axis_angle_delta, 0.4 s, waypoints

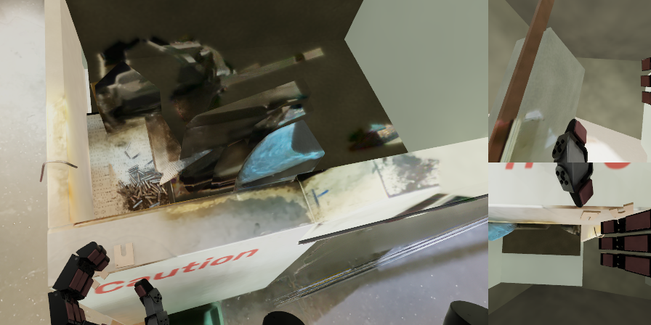R 448 -32 21, 56 28 -78, 64 45 62, 66, tips -27 90 163, -17 158 183, -23 181 160, -21 202 133. L 355 488 87, 79 1 -61, -61 -2 -79, 122, tips -34 -91 164, 69 -223 214, 64 -250 188, 61 -267 155. Camera 289 -115 700, 44 -25 -86, -26 -95 14

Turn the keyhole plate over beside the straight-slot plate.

right position: -2.1 1.6 -0.2; rotation: 0.34 -0.54 -0.77 1.7; gripper: 6.6; thumb: 0.0 0.0 0.0; index: 0.0 0.0 0.0; middle: 0.0 0.0 0.0; ring: 0.0 0.0 0.0
left thumb: 0.0 0.0 0.0; index: -0.1 0.0 0.0; middle: -0.1 0.0 0.0; ring: 0.0 0.0 0.0
